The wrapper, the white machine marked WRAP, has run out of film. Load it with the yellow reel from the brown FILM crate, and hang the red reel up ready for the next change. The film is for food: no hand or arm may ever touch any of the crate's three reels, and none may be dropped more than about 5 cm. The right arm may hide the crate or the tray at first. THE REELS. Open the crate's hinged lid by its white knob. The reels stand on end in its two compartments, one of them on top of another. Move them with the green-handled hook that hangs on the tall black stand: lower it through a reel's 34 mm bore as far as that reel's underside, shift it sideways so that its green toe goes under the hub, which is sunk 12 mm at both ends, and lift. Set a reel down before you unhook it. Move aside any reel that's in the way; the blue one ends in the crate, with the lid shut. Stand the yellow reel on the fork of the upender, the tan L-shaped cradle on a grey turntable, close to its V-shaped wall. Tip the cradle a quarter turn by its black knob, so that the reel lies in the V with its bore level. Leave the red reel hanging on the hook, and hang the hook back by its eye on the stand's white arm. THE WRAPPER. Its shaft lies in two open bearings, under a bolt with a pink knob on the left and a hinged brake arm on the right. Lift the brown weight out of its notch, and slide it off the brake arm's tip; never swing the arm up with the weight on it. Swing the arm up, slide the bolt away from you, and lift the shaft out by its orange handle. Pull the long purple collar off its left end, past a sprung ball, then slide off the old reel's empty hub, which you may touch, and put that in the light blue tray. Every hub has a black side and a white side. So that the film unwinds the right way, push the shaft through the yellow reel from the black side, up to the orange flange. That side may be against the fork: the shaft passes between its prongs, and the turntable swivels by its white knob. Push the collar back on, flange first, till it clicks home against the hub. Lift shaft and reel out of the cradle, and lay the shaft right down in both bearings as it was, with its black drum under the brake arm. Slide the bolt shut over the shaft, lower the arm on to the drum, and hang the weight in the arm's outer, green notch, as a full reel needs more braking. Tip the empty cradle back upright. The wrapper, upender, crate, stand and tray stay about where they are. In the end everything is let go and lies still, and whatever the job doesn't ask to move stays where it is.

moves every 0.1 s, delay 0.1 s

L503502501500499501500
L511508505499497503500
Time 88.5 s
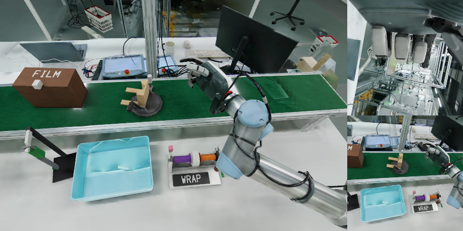C555 R517607382411456510483553583096 L298555381561456566470564571098

L524517509498493506500
L537527511496489511500
L549537509494485516500
L557545502491483521500
L561549491489481525500
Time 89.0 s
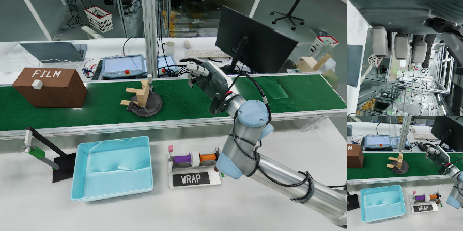C555 R517607382411456510483553583096 L306561383558462572459563566098

L561550479488481528500
L555546468487482530500
L547540461487484529500
L537531460488487526500
L527521467491490520500
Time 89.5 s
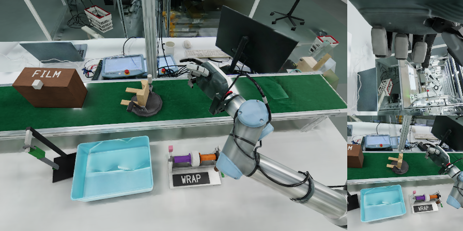C555 R517607382411456510483553583096 L323576378550488586432555548098

L517512477494494514500
L510506486497497508500
L506502493498498504500
L503500496
L502500498
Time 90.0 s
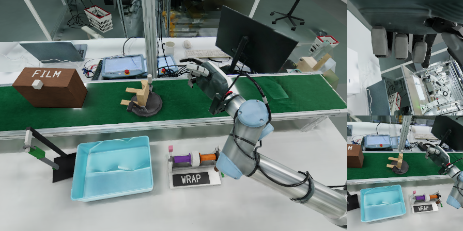C555 R517607382411456510483553583096 L328580371545500589421547540098

hold
hold
hold
L500503500
L499511499498498499500
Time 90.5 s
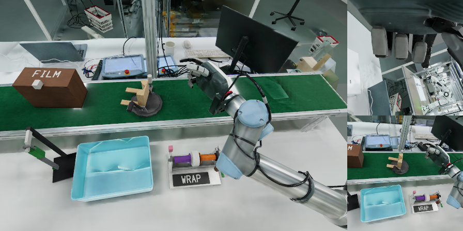C555 R517607382411456510483553583096 L329580370545501589421547539098

L498524498496494497500
L496539494493490496500
L496553490490485495500
L497563485488481496500
L500570479486478498500
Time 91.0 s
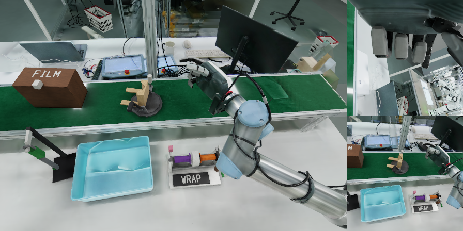C555 R517607382411456510483553583096 L329588369538504592420551531098

L504571473485476501500
L510568468485476506500
L518560465485477511500
L527549464486479516500
L538537467487483521500
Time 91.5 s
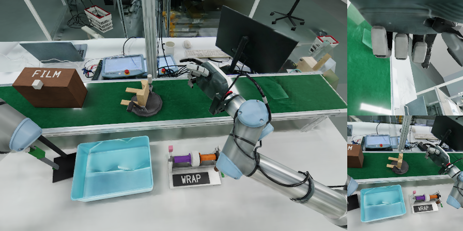C555 R517607382411456510483553583096 L331609361515519597415552502098

L550526472489488525500
L562517479490494527500
L573511486492499529500
L582507493493504528500
L588506499494507527500
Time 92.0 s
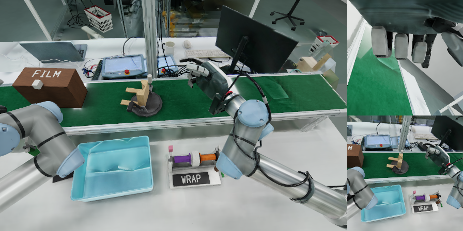C555 R517607382411456510483553583096 L346617353496532595405529486098

L588507503494510524500
L583508504495511520500
L572509504496510516500
L554508503497508512500
L535506502498506507500
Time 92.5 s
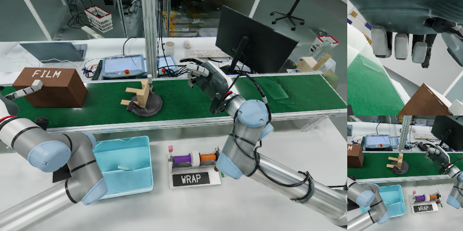C555 R517607382411456510483553583096 L370619353496536593400505494098

L520504502499503504500
L510502501
L504502501
hold
hold
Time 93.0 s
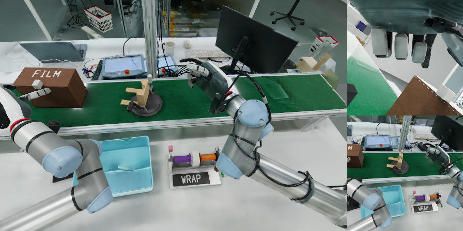C555 R517607382411456510483553583096 L377620354498538593400500498098

hold
hold
hold
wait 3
L499505503500500500460
L499510506500500500460
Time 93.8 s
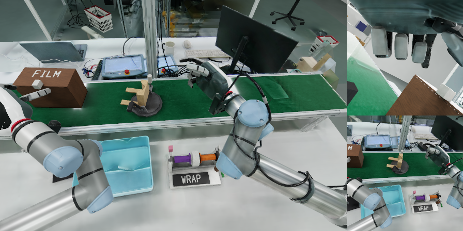C555 R517607382411456510483553583096 L377620354498537593400500498087

L499514509500500500460
L499517511500500500460
L500518512500500500465
L500519513
L500520513
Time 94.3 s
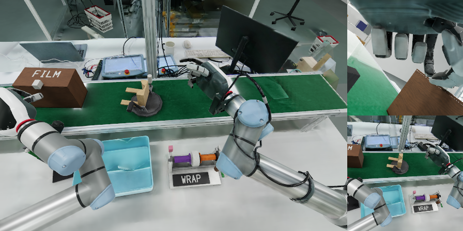C555 R517607382411456510483553583096 L377625356498538593400500498002

L500520513
L500515510
L500509507
L500505510
L500502514
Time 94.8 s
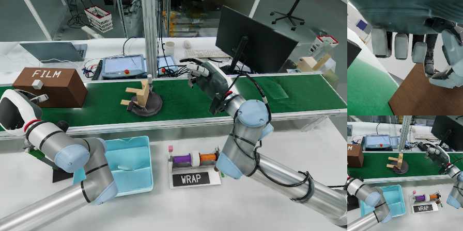C555 R517607382411456510483553583096 L377630359498538593400500498002

L500500519
L500499522
L500499520
L500498517
L500497514
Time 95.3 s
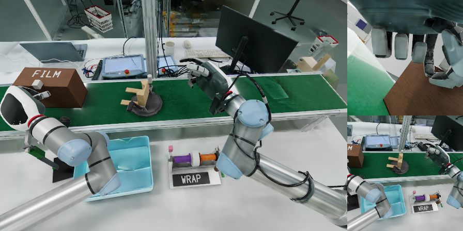C555 R517607382411456510483553583096 L377630364498538593400500498002

L500493510
L501490506
L501482504
L501476503
L501470503499501500500
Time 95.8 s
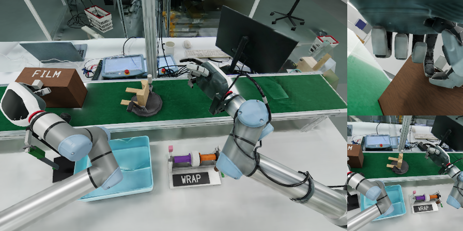C555 R517607382411456510483553583096 L377628367498538593400500497002

L501466505
L501465507
L500464509499502500500
L500465511499502499500
L500465513499503499500
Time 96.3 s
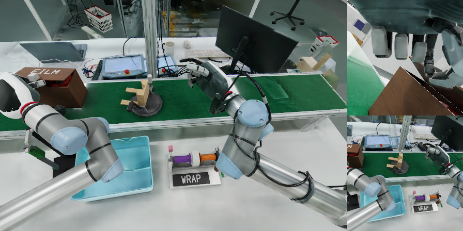C555 R517607382411456510483553583096 L377619368499539592400500498002

L501466516499504499500
L501467518499504499500
L501469521499504498500
L501470522499504498500
L501472525499504498500
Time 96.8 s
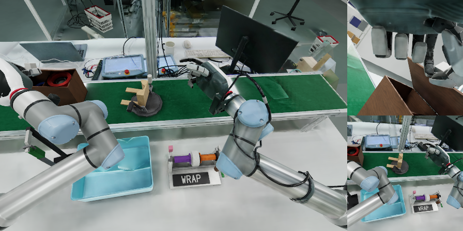C555 R517607382411456510483553583096 L377610373502540592400502502002

L500474526499504498500
L500477526500504499500
L500480525500504499500
L500483523500503499500
L500486522500503499500
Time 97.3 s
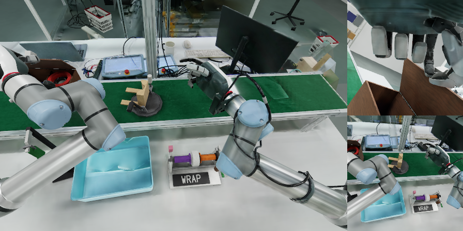C555 R517607382411456510483553583096 L377603381507541591400504506002

L500488522500503499500
L500489522
L500490523500503499500
L500491523
L500492523500503499500
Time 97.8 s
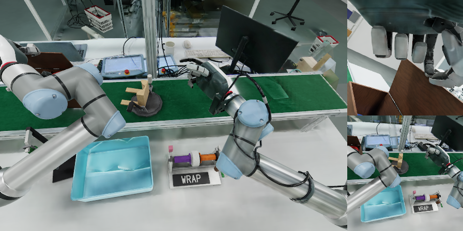C555 R517607382411456510483553583096 L377600387510541591400505509002

L500494523
L500495524
L500496523
L500497524
L500498523
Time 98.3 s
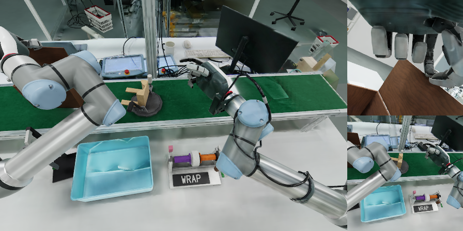C555 R517607382411456510483553583096 L377599394512541590401505511002

L500499522
L500499518
L500495509
L500490501
L500476494500500500540
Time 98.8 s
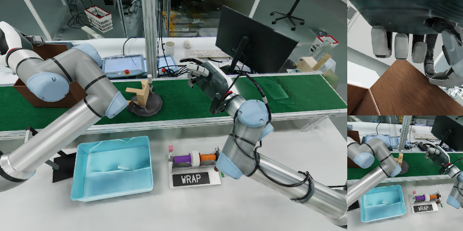C555 R517607382411456510483553583096 L377598400512541590401505511002

L500463488500500500540
L500466489500500500528
L500473492500500500510
L500483495501500500506
L500490497
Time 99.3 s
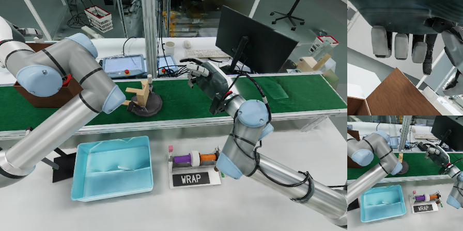C555 R517607382411456510483553583096 L377591397512541590401506511039

L500494498
L500496499
L500497500
L500498500
hold
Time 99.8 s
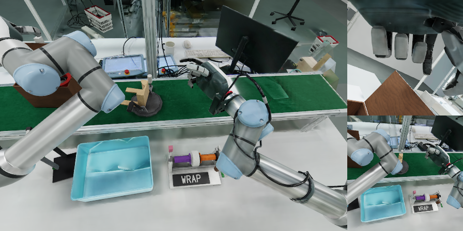C555 R517607382411456510483553583096 L377589397512540591401506511039

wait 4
L501504498499500499500
L504514491497499497500
L509529480494497495500
L514547466490496492500
L518564450487493490500
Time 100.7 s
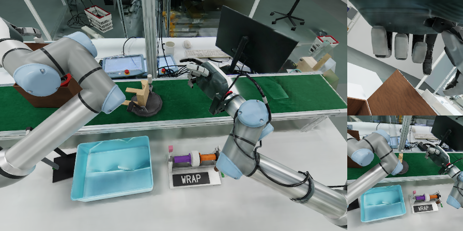C555 R517607382411456510483553583096 L377591395512541590401508510039

L520575434484490489500
L521581418483486488500
L520581403482482489500
L514561421486485492500
L511555412487482494500
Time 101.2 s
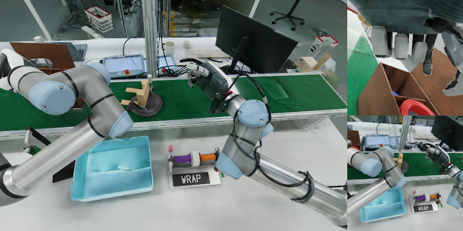C555 R517607382411456510483553583096 L383612375508554584402520497039

L508547404488479497500
L505541392488476500500
L502530384490473504500
L500517382492473509500
L498502387495474513500
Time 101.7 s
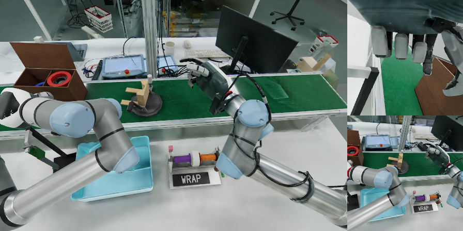C555 R517607382411456510483553583096 L386627346492564576406521473039

L497489396498476516500
L498480409501480518500
L499475424502483518500
L500475440503487516500
L500479457502491512500
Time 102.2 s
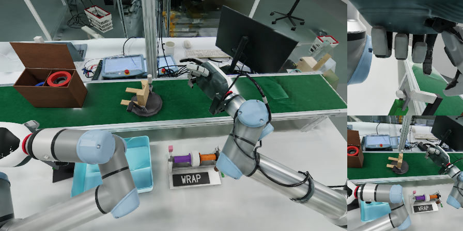C555 R517607382411456510483553583096 L386624316465562570413507450039

L500486473502495508500
L500492484501497505500
L500496491500499503500
L500498495
L500500497
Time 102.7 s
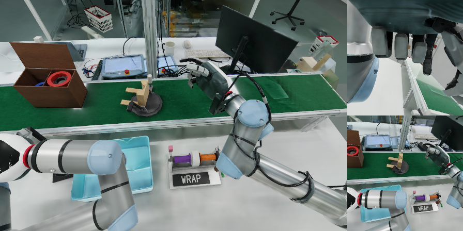C555 R517607382411456510483553583096 L386620308456558569416500445039

hold
hold
L502516498501504501500
L506550492505512503500
L509581483508521504500
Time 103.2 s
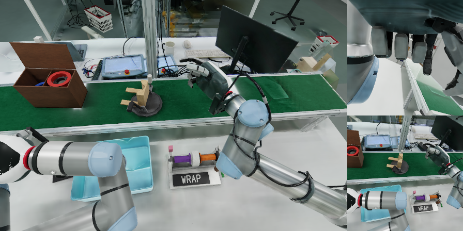C555 R517607382411456510483553583096 L386621307456557569416499446040

L509588480509524504500
L507570482507520502500
L504546487505514501500
L502525492503508500500
L501513497501504500500
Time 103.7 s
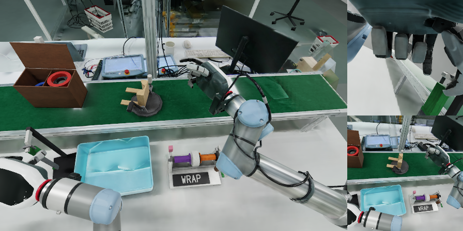C555 R517607382411456510483553583096 L388641302468550580407500463040

L501506499
L501503500
hold
hold
hold
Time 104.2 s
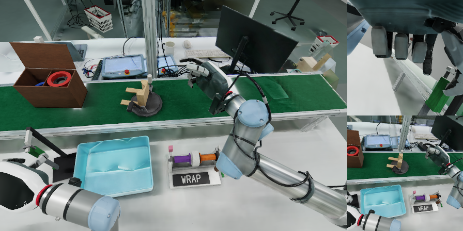C555 R517607382411456510483553583096 L388644302470550581406500466040

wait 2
L498502505
L496505510
L494509515
L493511518
L492512519
L492512520
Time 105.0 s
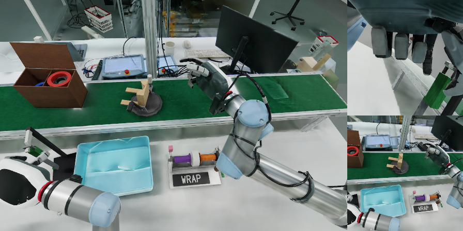C555 R517607382411456510483553583096 L387646305470550581406500466040

L494510516
L495507513
L497505508
L498503505
L499501502500500500460
